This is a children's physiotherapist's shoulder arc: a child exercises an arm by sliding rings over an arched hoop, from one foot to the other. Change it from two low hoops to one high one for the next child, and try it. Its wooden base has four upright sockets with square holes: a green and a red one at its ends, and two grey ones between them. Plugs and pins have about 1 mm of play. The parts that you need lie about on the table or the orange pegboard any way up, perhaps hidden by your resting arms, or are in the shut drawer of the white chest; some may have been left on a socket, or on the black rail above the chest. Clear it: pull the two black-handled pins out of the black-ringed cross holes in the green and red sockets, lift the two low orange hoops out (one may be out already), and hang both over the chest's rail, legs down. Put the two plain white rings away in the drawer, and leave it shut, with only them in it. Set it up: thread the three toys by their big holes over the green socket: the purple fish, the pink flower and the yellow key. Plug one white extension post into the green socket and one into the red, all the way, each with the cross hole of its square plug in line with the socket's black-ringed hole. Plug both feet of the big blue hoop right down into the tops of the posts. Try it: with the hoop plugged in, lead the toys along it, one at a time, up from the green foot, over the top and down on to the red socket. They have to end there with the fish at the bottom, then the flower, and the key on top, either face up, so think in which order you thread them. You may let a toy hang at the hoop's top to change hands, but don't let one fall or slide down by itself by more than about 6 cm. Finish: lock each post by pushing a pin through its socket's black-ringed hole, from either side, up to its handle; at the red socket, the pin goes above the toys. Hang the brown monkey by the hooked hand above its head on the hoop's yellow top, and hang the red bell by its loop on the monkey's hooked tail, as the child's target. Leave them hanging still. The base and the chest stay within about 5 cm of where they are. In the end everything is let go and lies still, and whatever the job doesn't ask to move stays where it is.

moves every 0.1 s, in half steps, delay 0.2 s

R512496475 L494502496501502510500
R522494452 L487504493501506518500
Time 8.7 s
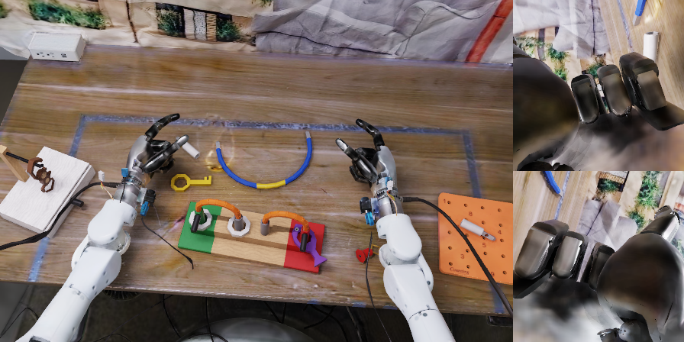C558 R553738424425478563447462424094e580715274 L458737427591482537474543587094e405714288

R533496435 L481506489502506524492
R532498429 L481508487502506526492
R532496429 L483508487502506526500
R532494429 L483506487502508524495
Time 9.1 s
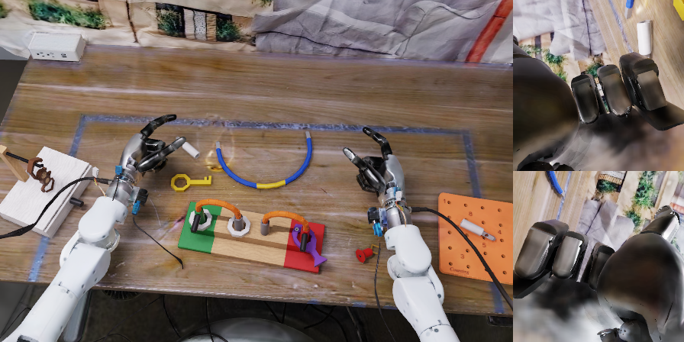C558 R558736413425478562448462424094e585714265 L455738425594496533471537588087e400712288

R534492429 L483506487500508524495
R534494427 L483508487500508526500
R522498454 L491506491501504516500
R520498454 L491504493501504516495
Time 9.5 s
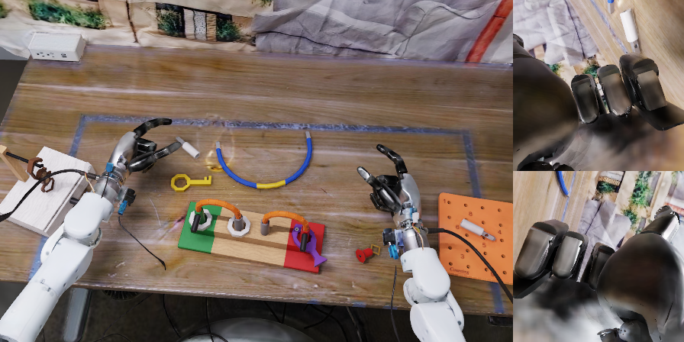C558 R564734400425478563447462424094e591712253 L451739423595512528469530590081e394708287

R526492444 L489508489502506520495
R532492429 L481506489502506524500
R520498454 L489506491501504516500
R520498454 L489506491499504516495
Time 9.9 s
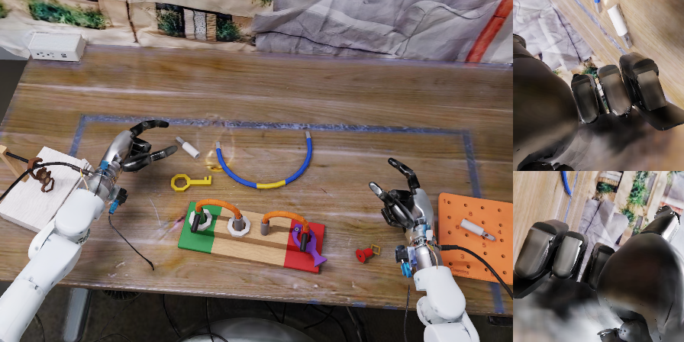C558 R569733389425478563447462424094e594708244 L449739422594524526469525592077e389705287

R528492444 L487508489500506522495
R535494431 L481506487502508526500
R533496431 L479504486502508530496
R531496435 L477508484503510536500
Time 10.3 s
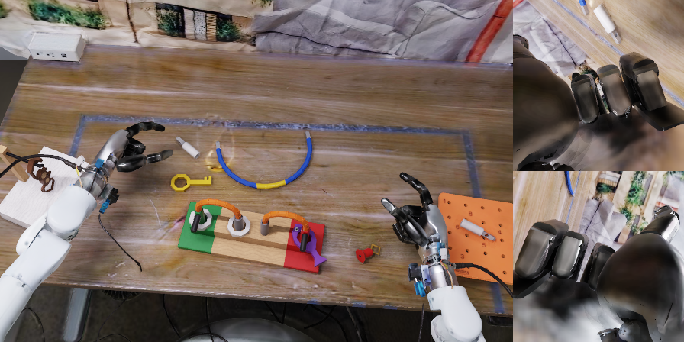C558 R574732379425478563448462424094e597704235 L446740420590537523469519593071e384700286

R519498460 L476506482503510538494
R507500485 L476506482503510538500
L476504482503512538494
L474506482501512538500
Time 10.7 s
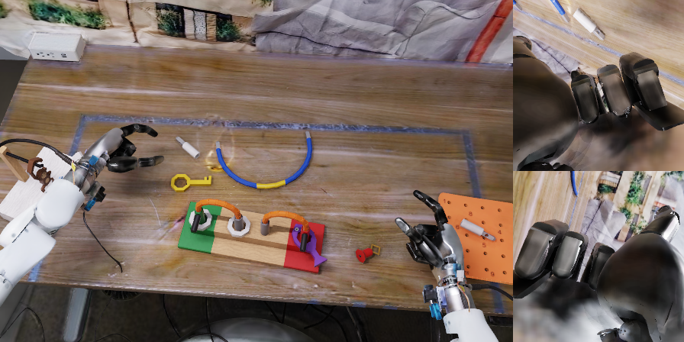C558 R577732371425478563447462424094e599700229 L441742417579559518471509595063e378693286

L474506482501510538494
L477502484503510538500
L478504482503510538494
L477504484503510536500
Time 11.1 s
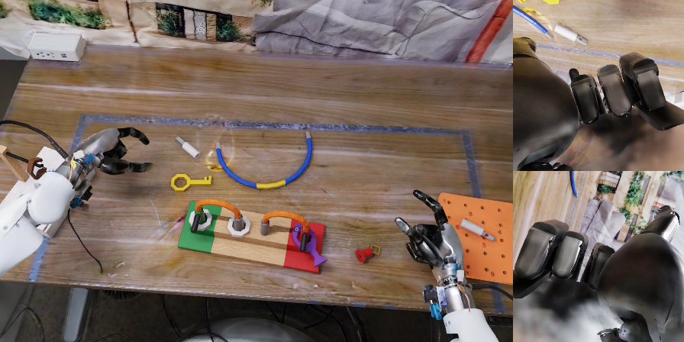C558 R577731371425478563447462424094e599699228 L435743413561578514477500597053e373684286

L477504484503512536495
L477504484503512538500
L477504484503510538500e493488493
L478504482503510538500e495496490
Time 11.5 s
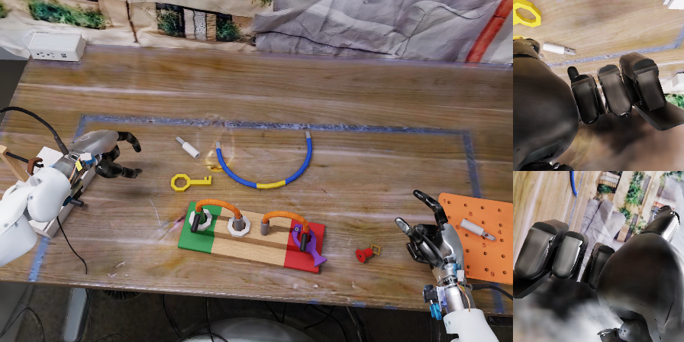C558 R577731371425478563447462424094e599699228 L429745410539591512486493599045e370678286

L478504482503510536500
L477506484503510536500
L476508482503510536500
L478508482503510536500
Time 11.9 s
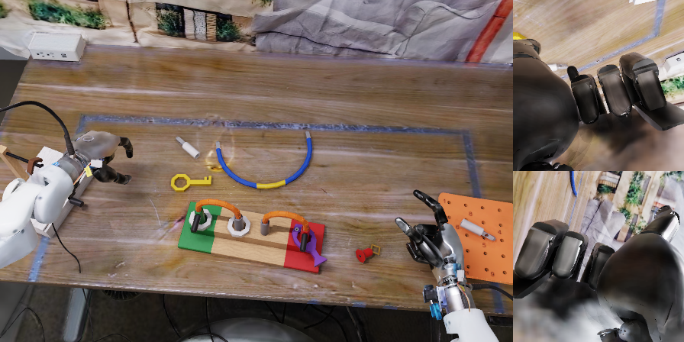C558 R577731371425478563447462424094e599699228 L424746407514598513495488599045e368676285

L478508482503510536500e502508494
L478508482503510536500e503514492
L480510482501510536495
L478508482501510536495
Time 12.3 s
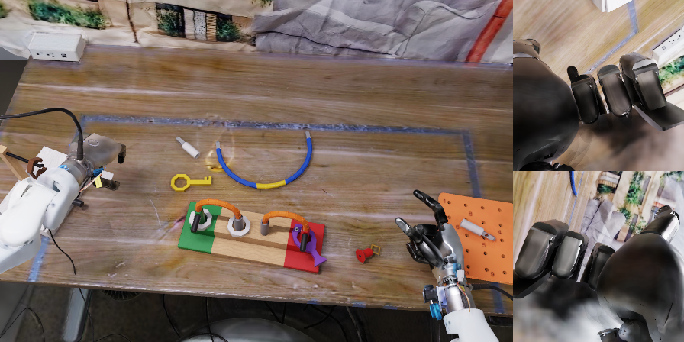C558 R577731371425478563447462424094e599699228 L419747404488598515506485599045e368674285

L478510482503510536500
L476510482503510536500e503514492
L478518480501510536500e505524492
L478522480501510536500
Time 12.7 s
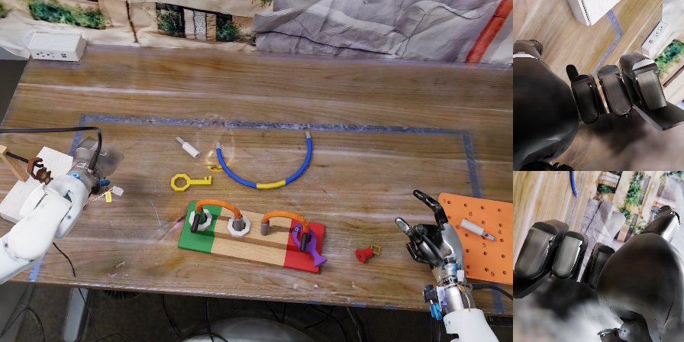C558 R577731371425478563447462424094e599699228 L413748401463591520517486597040e368675284

L478528480503510536500
L480536476501510536500
L482538475501510536500
L482536479501510534500e511534489
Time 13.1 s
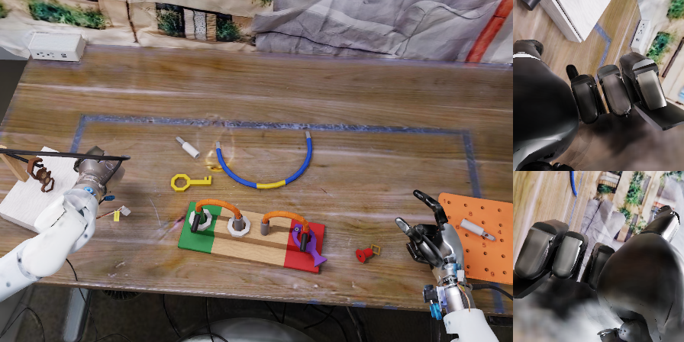C558 R577731371425478563447462424094e599699228 L408753398441577525527489596040e369679283

L489528485498504520500e511528487
L487524485497502516500
L483514493501504518500
L487520489499504518500
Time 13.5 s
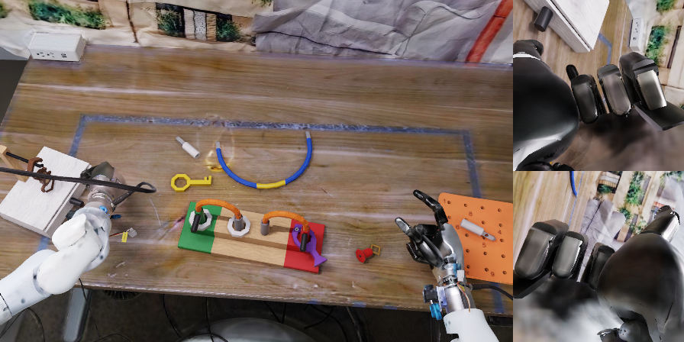C558 R577731371425478563447462424094e599699228 L405757396430565529534494594040e371683282

L489520489499504514500
L493512493501502508500
L492510495501502510500e505516488
L491512493501504512500e507518487
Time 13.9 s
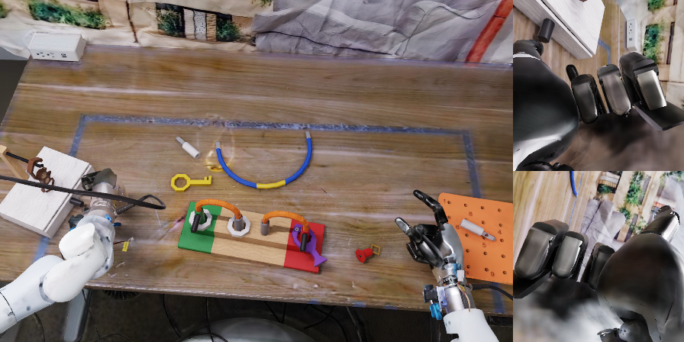C558 R577731371425478563447462424094e599699228 L403759394424557532537497593040e372685281

L489516489499502512500
L489510493499502510500
L496508496
L498504498
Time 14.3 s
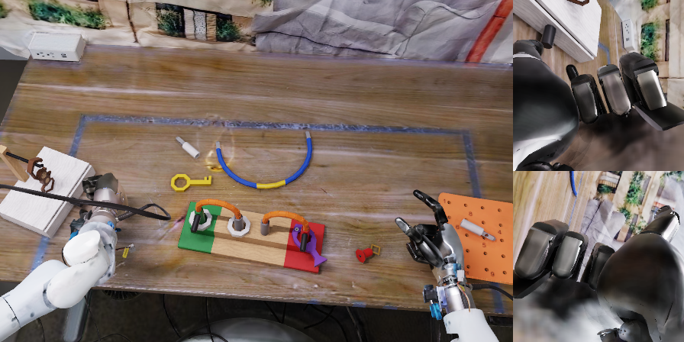C558 R577731371425478563447462424094e599699228 L401761393421551534539500592040e372687280

hold
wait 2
L486508505
L475516510
L469520513
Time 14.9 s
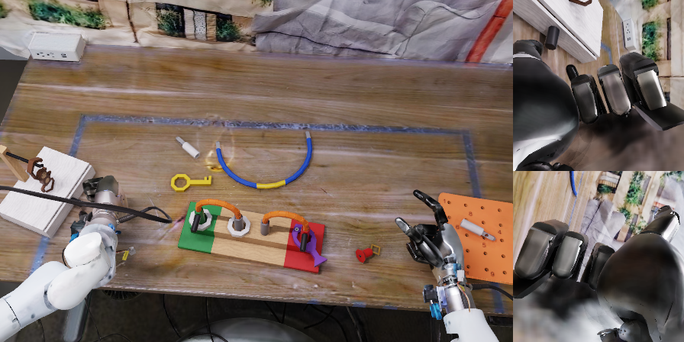C558 R577731371425478563447462424094e599699228 L401762393421550534540500592040e373688280

L473518510500500500500
L479514508
L482510505
L486508503
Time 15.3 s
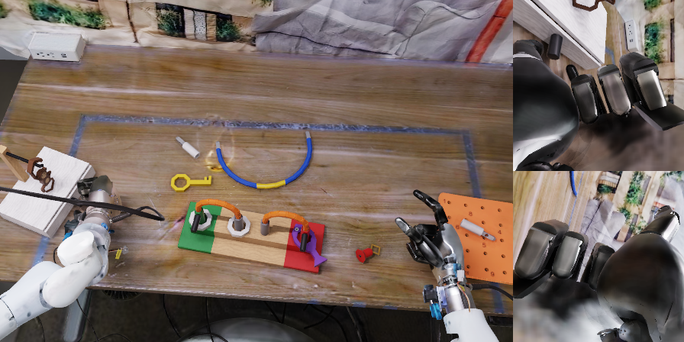C558 R577731371425478563447462424094e599699228 L396765395421550535540500592040e373688280

L486508505
L486508505
L486508505500502500500e503510490
L490506505e503510490
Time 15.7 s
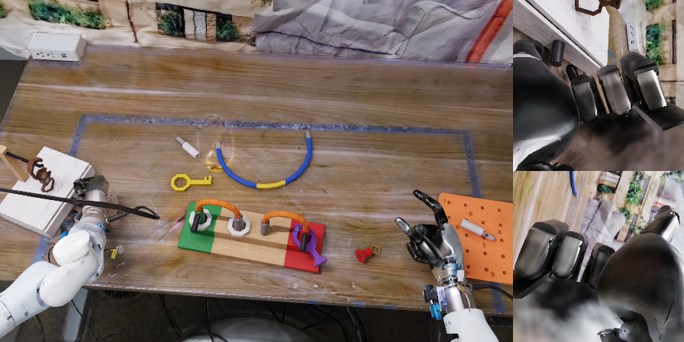C558 R577731371425478563447462424094e599699228 L393767396421550534540500592040e373688279

L492504501500498500461
L496500500500498500461
L500500500500500500489
L500500500500500500489
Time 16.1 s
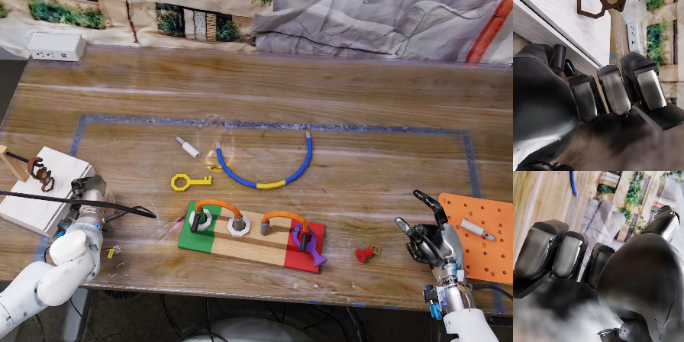C558 R577731371425478563447462424094e599699228 L392768397421550535540500591014e373689278

L498500500500500500489
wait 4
L515498493
L531498483
L554498476
L568500472
L557500479
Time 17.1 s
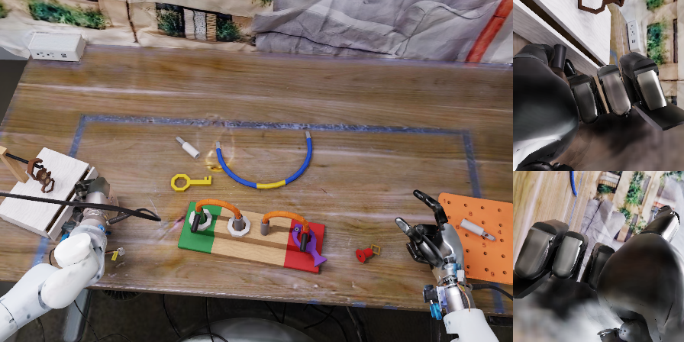C558 R577731371425478563447462424094e599699228 L397768394420550535540501592014e374691278

L553500480
L553500480
L553500480
L537500485
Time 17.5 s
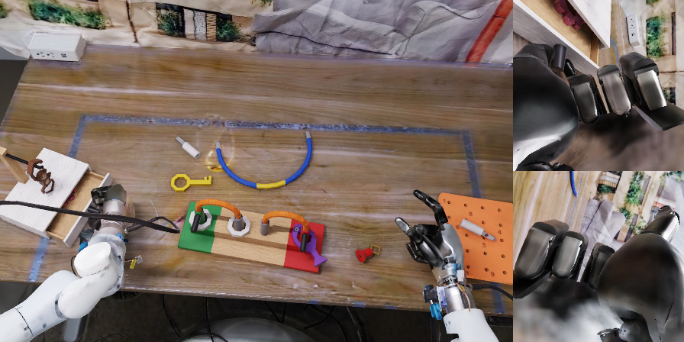C558 R577731371425478563447462424094e599699228 L407768390420550535540500592014e376694277

L531500487
L529500490
L527500490
L521500492
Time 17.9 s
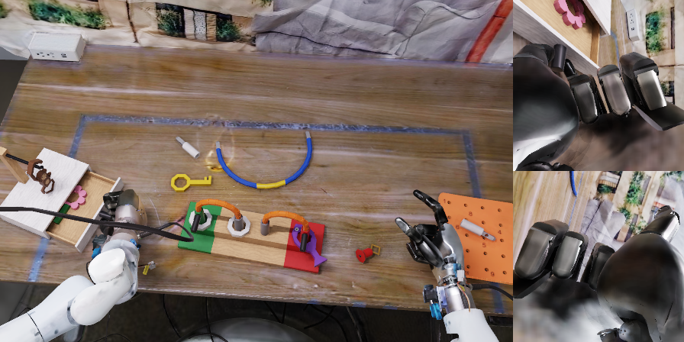C558 R577731371425478563447462424094e599699228 L413768387421550535540500592014e378697277

L519500492
L519500492
L519500492
L519500492
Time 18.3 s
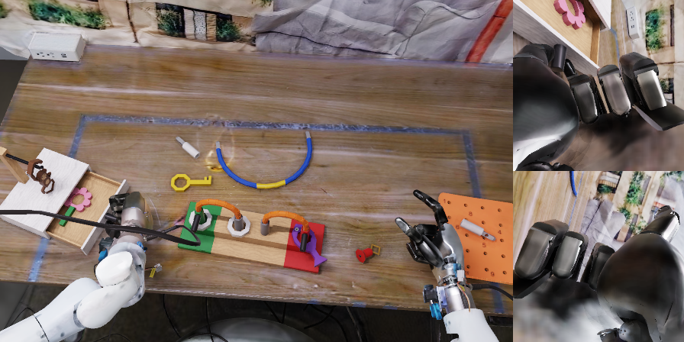C558 R577731371425478563447462424094e599699228 L416768386421550535540500591014e379698277

L514500495
L510500497
L506498500
L506500500
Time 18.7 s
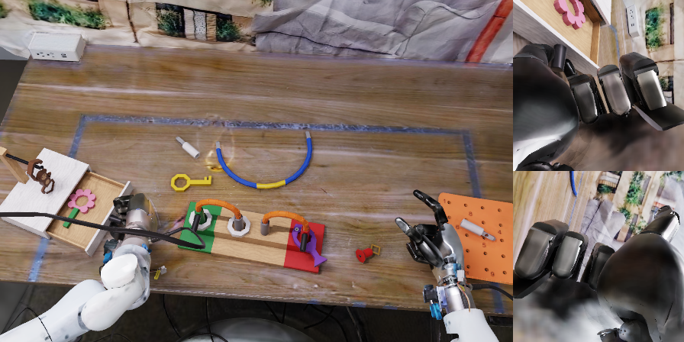C558 R577731371425478563447462424094e599699228 L417768385421550535540500591014e380699277

L504500500
L504498500
hold
L504500500
L504500500
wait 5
L502498500500500500525
L502498500500500500525
L502500502500500500518
hold
hold
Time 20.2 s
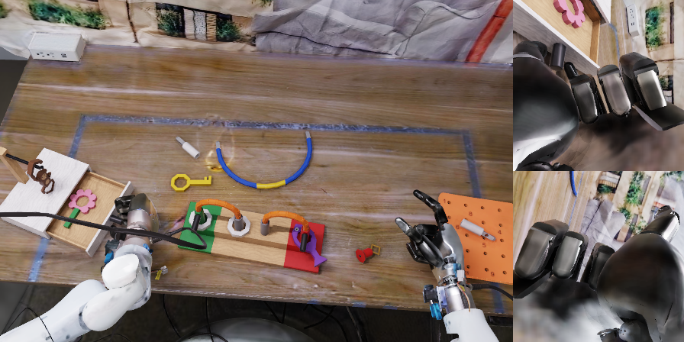C558 R577731371425478563447462424094e599699228 L419768385421550535541500591032e380699277

L496500500
L496500500
L506482496
L513464491
L510444497504500506500
L496434504507500509500
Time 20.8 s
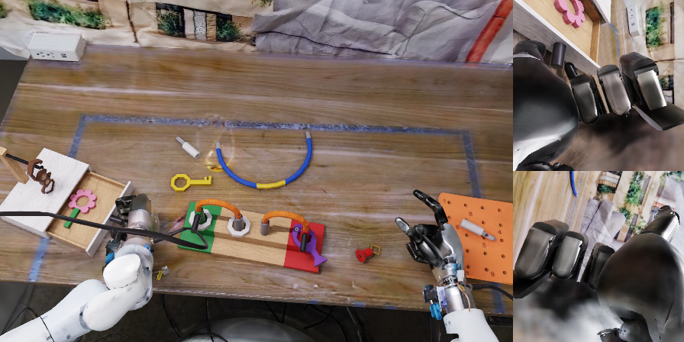C558 R577731371425478563447462424094e599699228 L420765383421550534540501592033e380699277

L461432519510502521510
L432434532512502529510
L424446532512500529510
L432456530512500525506
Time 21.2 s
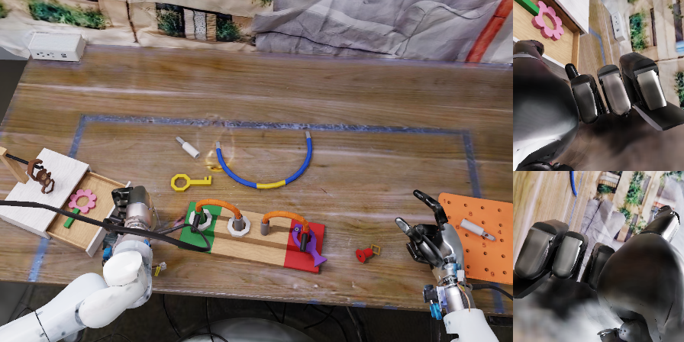C558 R577731371425478563447462424094e599699228 L414753386415537538541501591041e377695279

L436462527510500523500
L459476517505500516500
L459486517505500516500
L453492520507502517500
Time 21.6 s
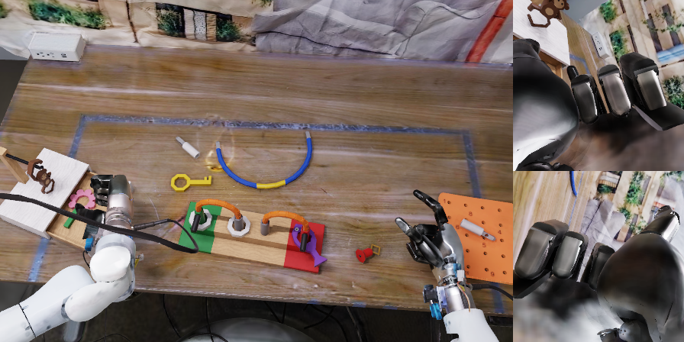C558 R577731371425478563447462424094e599699228 L403745391411521540541501591046e374691279

L447496518508500519500e499502490
L457498514505500516500e501506490
L474504504501498508500
L478504504502500506500
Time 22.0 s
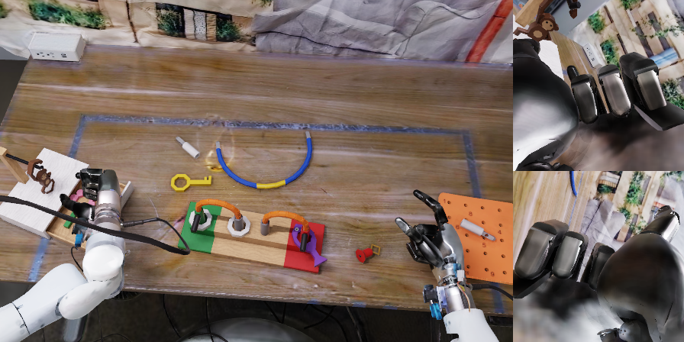C558 R577731371425478563447462424094e599699228 L395744395410509542542501591046e374690279

L480508506502500506500
L478512504503500508500
L484512503502500506500
L486510503500500504500
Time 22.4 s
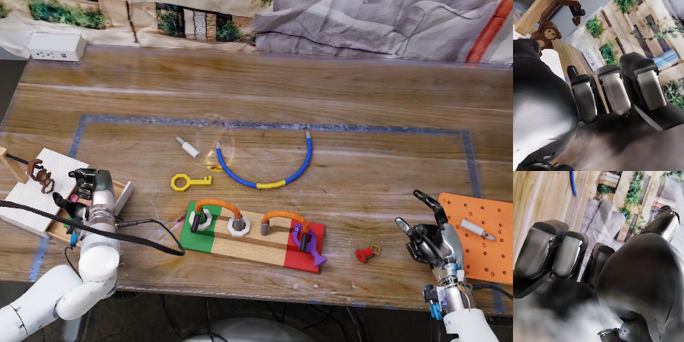C558 R577731371425478563447462424094e599699228 L391745396409504542542501591046e374691278

L486508505500500506500
L484506505502500506500
L488506503
L494504502
